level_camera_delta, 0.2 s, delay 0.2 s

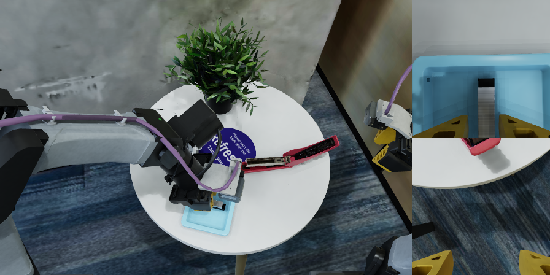R 356 630 375, -44 89 15, 32 0 95, 42. L 17 689 295, 44 89 -11, -25 0 -97, 17. Camera 718, 1 84 54, 100 -1 0

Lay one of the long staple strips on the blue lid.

R500500500500500500500 L498508497497500502501
